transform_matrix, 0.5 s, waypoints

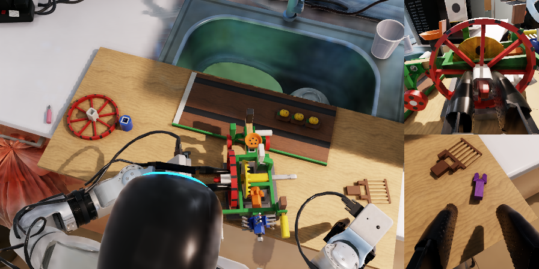R 180 -295 59, 60 -43 -67, -58 -82 0, 44. L 232 -40 88, 20 -98 -1, -97 -20 -12, 18. Camera -90 -50 860, 47 8 -88, 16 -99 0
right matrix: 0.552 -0.575 0.604 0.180 -0.387 -0.818 -0.426 -0.295 0.739 0.001 -0.674 0.059; gripper: 0.044
left matrix: -0.112 -0.974 0.199 0.232 -0.031 -0.197 -0.980 -0.040 0.993 -0.116 -0.008 0.088; gripper: 0.018

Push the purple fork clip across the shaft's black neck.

right matrix: 0.541 -0.588 0.601 0.181 -0.391 -0.809 -0.438 -0.296 0.744 0.002 -0.668 0.057; gripper: 0.032
left matrix: -0.164 -0.966 0.199 0.232 -0.041 -0.195 -0.980 -0.042 0.986 -0.169 -0.008 0.088; gripper: 0.000
